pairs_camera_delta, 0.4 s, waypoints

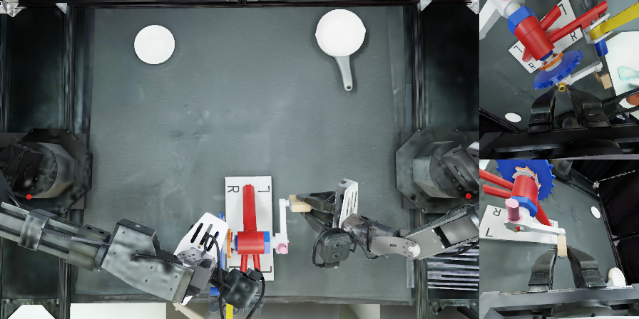R 126 89 685, -76 -24 60, -1 -93 -38, 16. L -78 160 650, 2 5 100, -48 88 -4, 18. Camera 832, -1 -6 -100

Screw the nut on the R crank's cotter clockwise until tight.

R: position x=+0 y=+0 z=+0 grip=-1 | L: position x=-1 y=+0 z=+1 rotation rx=+0.3 ry=+1.0 rz=+19.1 grip=-18
